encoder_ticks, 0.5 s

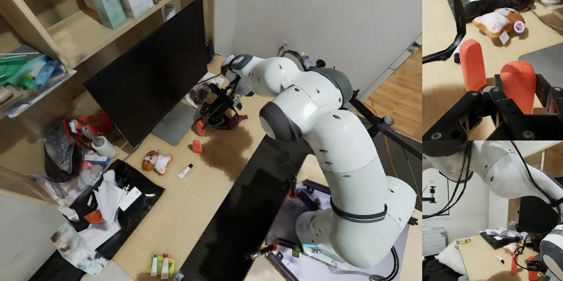R joints -14 50 -22 -92 76 92 38, 623 -133 102, 28 85 -45, 94 -33 -2, 42. Camera 291 279 921, 26 -39 -88, -83 -56 0
1885,2623,1797,998,2917,3099,2478,42

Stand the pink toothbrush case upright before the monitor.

1880,2640,1797,1010,2937,3108,2469,2
